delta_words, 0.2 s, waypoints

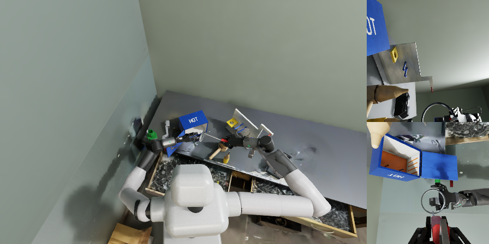R 219 1031 554, -77 51 38, -44 0 -90, 18. L 56 1093 624, 96 2 26, 5 -100 -8, 57. Camera 1340, -2 83 56, 100 2 0

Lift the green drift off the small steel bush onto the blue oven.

R right 0 tipaway 0 close 18 L left 3 up 5 tipaway 0 open 1
